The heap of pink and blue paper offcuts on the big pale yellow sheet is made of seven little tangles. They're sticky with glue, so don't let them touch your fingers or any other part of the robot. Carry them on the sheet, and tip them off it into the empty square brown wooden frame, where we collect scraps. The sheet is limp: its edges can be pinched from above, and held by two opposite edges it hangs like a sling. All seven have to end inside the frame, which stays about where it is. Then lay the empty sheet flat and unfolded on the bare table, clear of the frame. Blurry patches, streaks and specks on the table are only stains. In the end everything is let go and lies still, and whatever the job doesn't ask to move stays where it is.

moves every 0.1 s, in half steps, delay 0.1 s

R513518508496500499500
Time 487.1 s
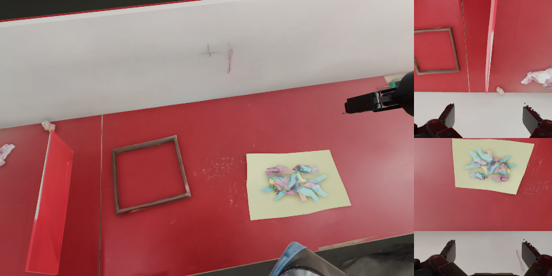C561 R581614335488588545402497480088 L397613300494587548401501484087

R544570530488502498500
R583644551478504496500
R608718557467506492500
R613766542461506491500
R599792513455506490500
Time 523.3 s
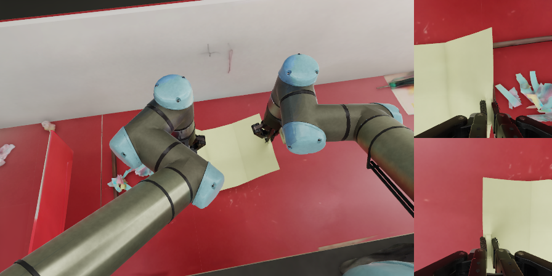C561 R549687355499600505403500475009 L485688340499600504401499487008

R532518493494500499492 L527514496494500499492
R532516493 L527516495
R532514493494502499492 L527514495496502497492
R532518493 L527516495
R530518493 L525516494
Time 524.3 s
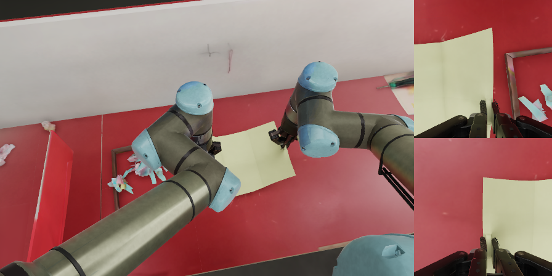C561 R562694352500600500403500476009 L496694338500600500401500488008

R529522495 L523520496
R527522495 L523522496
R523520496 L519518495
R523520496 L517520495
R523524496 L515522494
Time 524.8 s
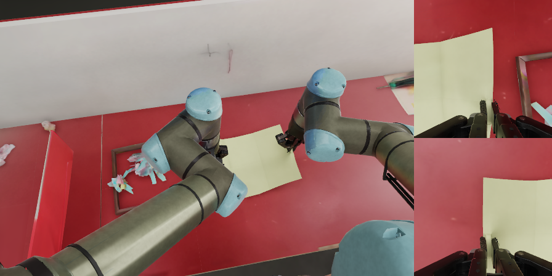C561 R568698352500600501403500476009 L501698337500600500401500488008

R523526496 L515526494
R521524495 L515524496
R519520495 L513522496
R513516496 L509516495
R511516498 L507514497
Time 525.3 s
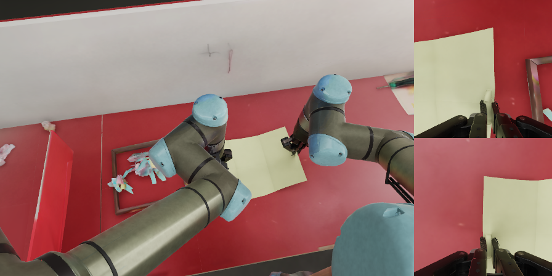C561 R572701351500600501403500476009 L504702336500600500401500488008

R511516498 L507514497
R513518498 L507518497
R511516498 L507516497
R507514497 L504514499
R507512497 L502512498
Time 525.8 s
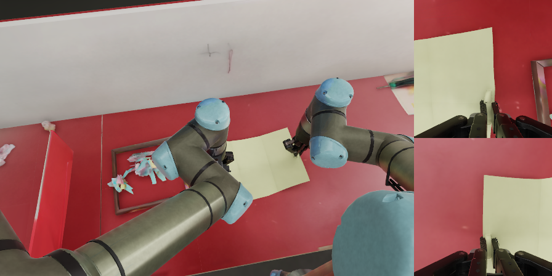C561 R575704351500600501403500476009 L505705335500600500401500488008

R505514497 L500512498
R507514497 L500514498
R505514497 L500514498
R504512499 L502512498
R502512498 L500510498
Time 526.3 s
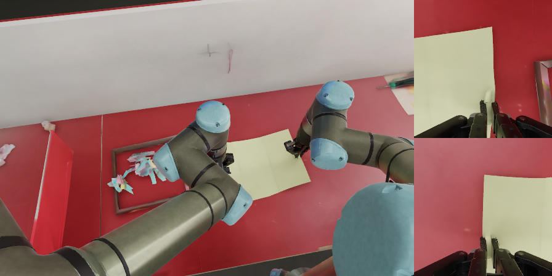C561 R576706351500600501403500476009 L505707335500600500401500488008

R502510498 L502508498
R503510496 L500508500
R502510498 L500510500
R502510498 L500510500
R500510498 L498508500
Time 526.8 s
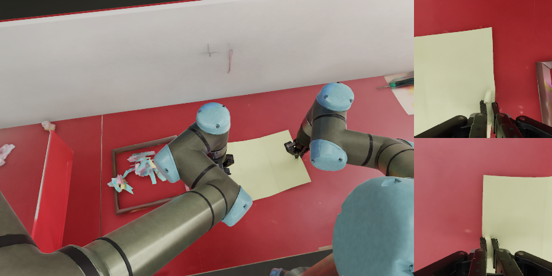C561 R576708351500600501403500476009 L505709335500600500401500488008

R500508498 L500508500
R501510496 L498508500
R501510496 L500508500
R501510496 L498508500
R500508498 L498508500
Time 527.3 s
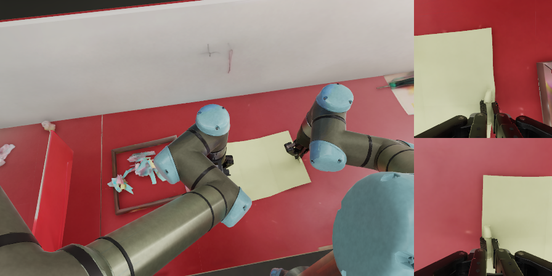C561 R577709351500600501403500476009 L505710335500600500401500488008

R500510498 L498508500
R500510498 L500508502
R500508498 L500508502
R498506498 L500506502
R498504498
